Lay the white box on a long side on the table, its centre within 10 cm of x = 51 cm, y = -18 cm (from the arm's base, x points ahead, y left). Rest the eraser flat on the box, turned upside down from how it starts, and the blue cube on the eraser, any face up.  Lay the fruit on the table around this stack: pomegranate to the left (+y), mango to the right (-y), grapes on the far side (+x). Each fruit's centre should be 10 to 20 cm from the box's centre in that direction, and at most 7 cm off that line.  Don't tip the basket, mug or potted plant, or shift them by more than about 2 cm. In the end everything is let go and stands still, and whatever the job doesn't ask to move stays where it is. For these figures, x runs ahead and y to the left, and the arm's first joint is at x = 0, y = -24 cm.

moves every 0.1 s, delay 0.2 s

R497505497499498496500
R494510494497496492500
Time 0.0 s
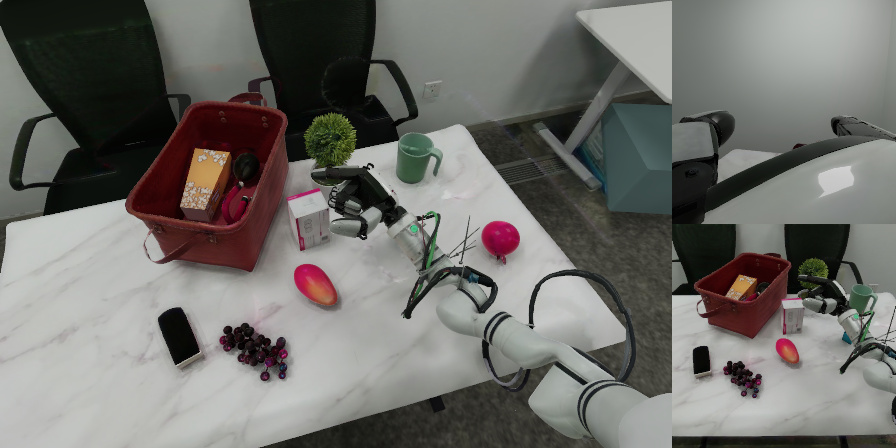C554 R491633359413460472473491596095e579639282

R492516490494494485500
R490520488492494479500
R491520488492496478500
R492519489492499480500
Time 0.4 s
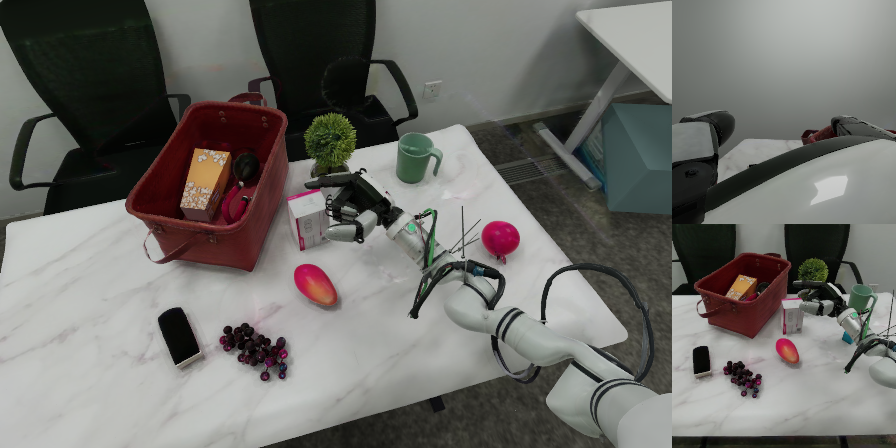C554 R488637357409472469467502594095e584638281

R493518490492501482500
R494517490493503483500
R495516491494505483500
R494515490493506485500
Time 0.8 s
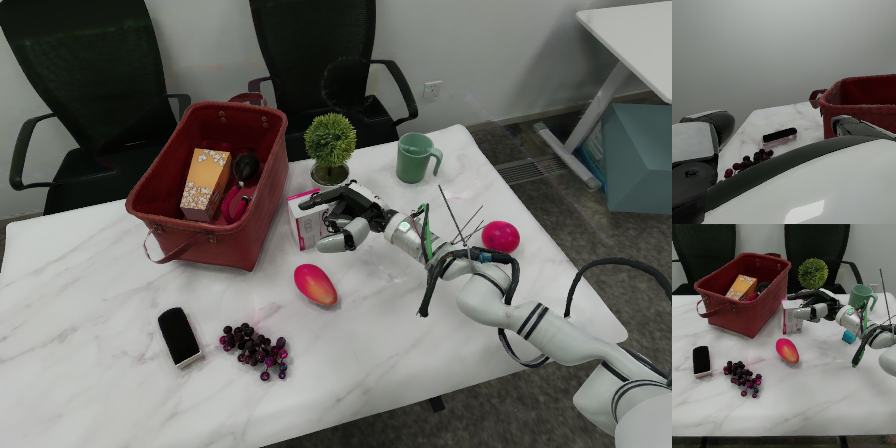C554 R485645353405496470470520593095e591636280

R494515490494508485500
R494514491495509485500
R494512490495511485500
R494513490497512483500
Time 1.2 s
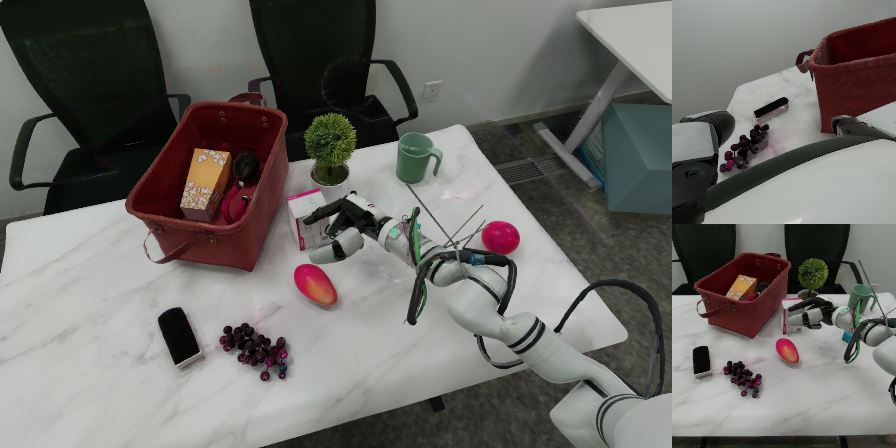C554 R484653351404519480487532594095e583641275

R493514488498513482500
R492515488498513482500
R491515488499513483500
R492516489500512483500
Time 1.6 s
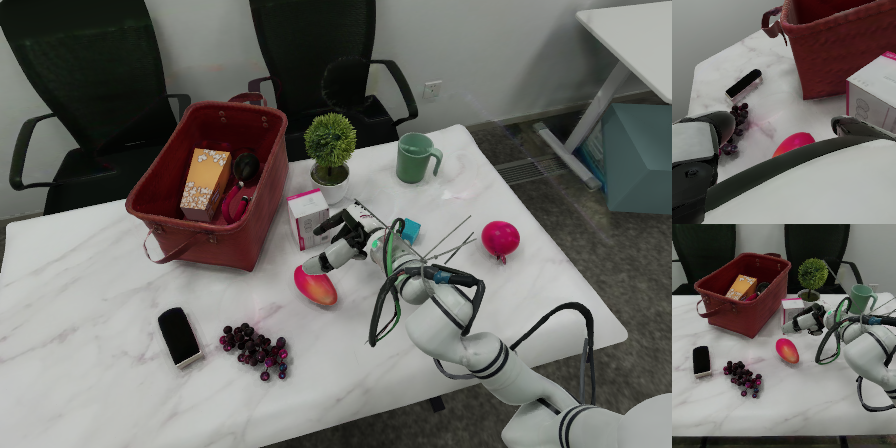C554 R485660349411546499515532593095e566645271

R492514489500509486500
R493512491500506490500
R496507495500503495500
R498504497
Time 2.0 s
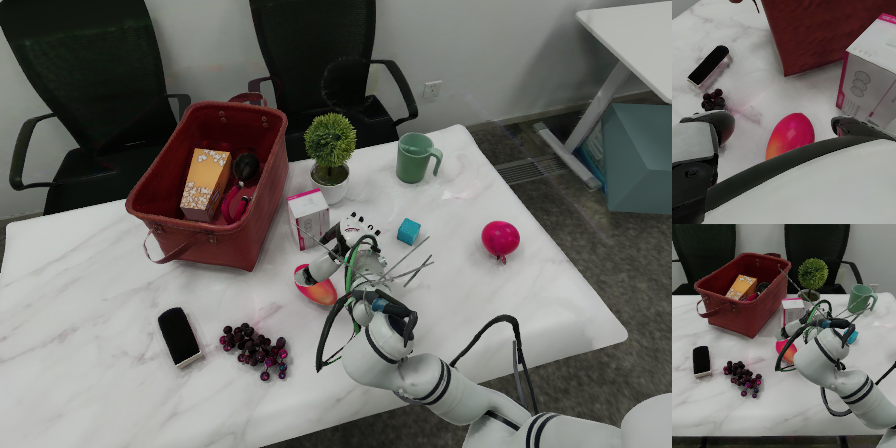C554 R484665347425564514537524590095e549644268

hold
hold
hold
R501507499500503496495
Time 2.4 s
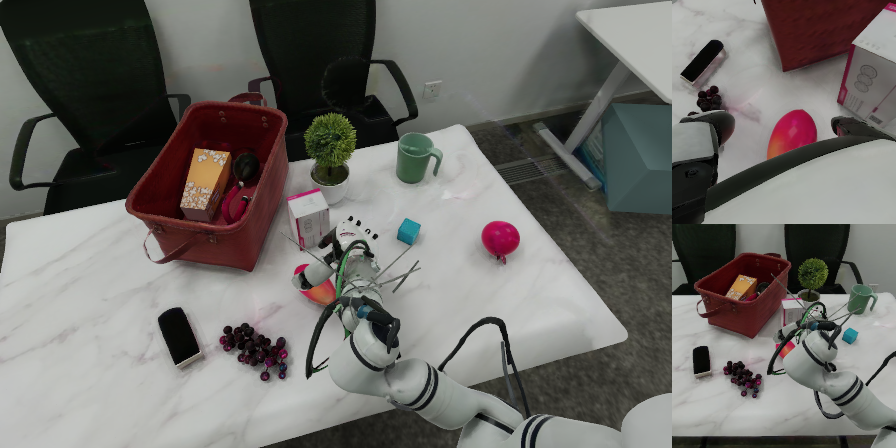C554 R484667346427567515539523589095e546644267

R503514498500506492495
R501521494501507486500
R501523494502507480500
R497525493500503481500
R496525495500501484500
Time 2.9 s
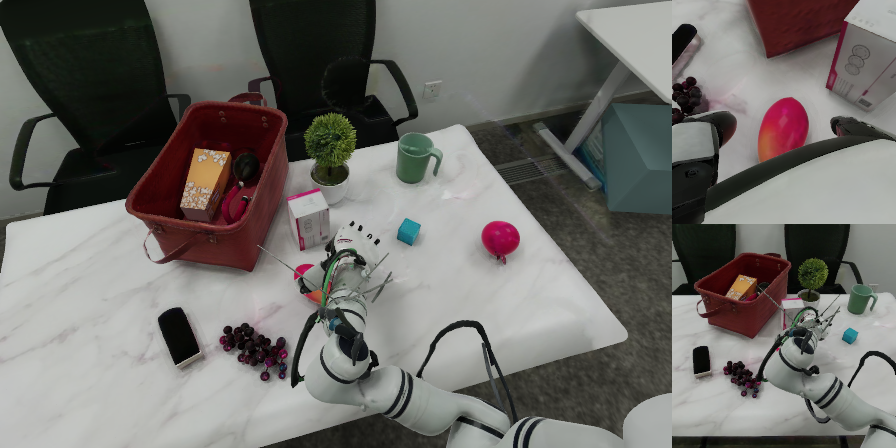C554 R486672346440576524550513586093e540642266

R497523498500501490500
R497522499499500496500
R498516501
R498511501
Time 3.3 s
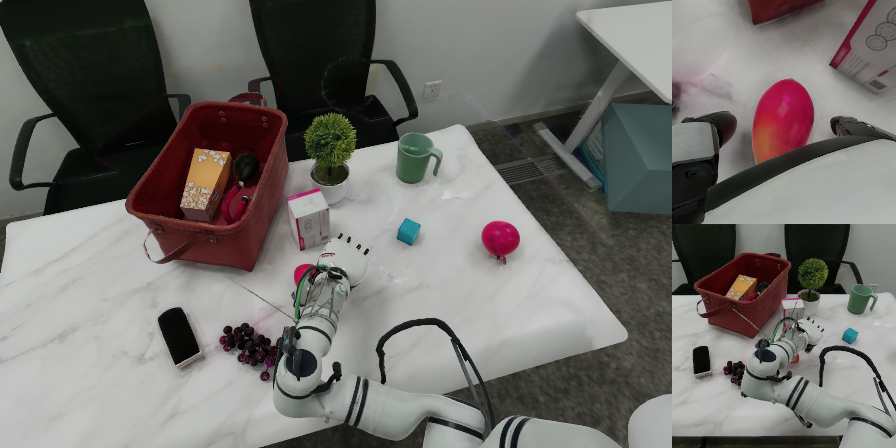C554 R484681345454585526554504584093e532637266

R498505500
R499502500
hold
hold
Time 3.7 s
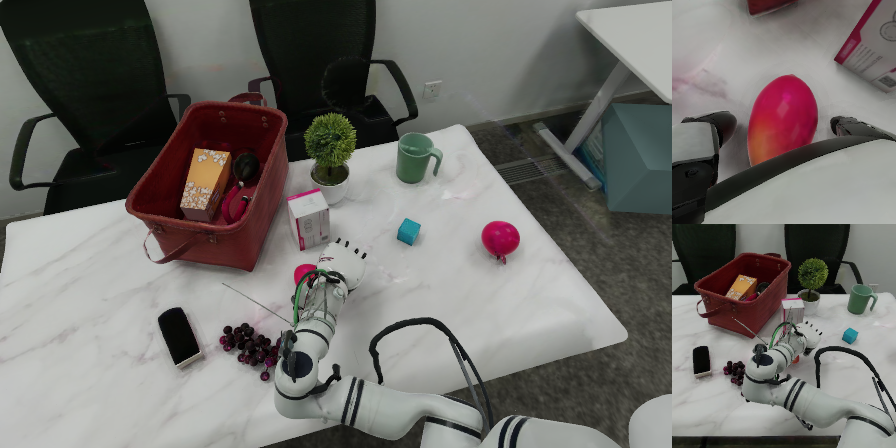C554 R484685345455586525554504584093e532637266

R500500500500500500460
R500500500500500500460
R500500500500500500460
R500500500500500500460
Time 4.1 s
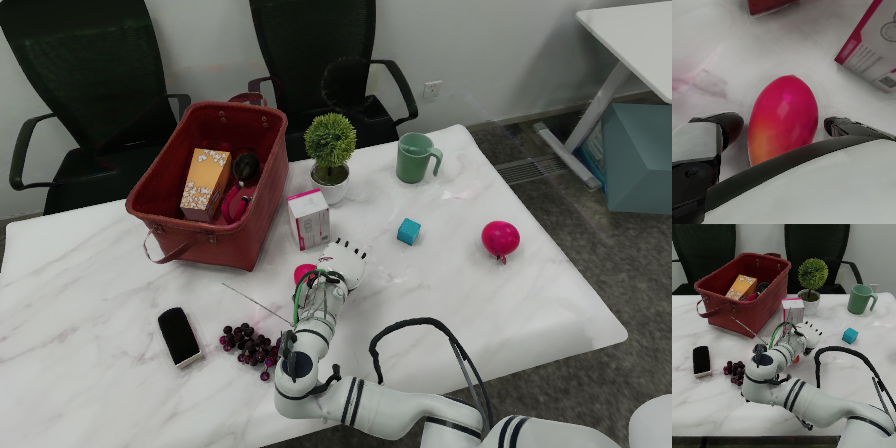C554 R484685345455586525554504584073e532637266

R500500500500500500460
R500500500500500500460
R500500500500500500460
hold
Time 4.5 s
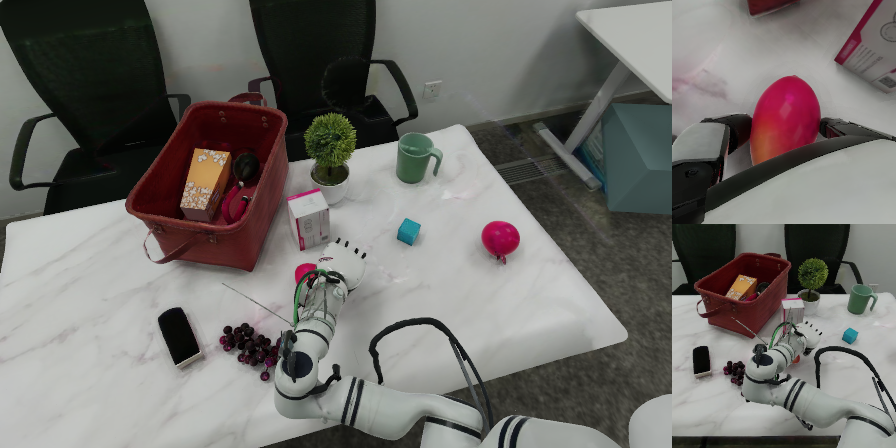C554 R484685345455586525554504584063e532637266

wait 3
R501495500
R501490501
R517488515500497500490
R532489528500494500490
R546490534502495501490
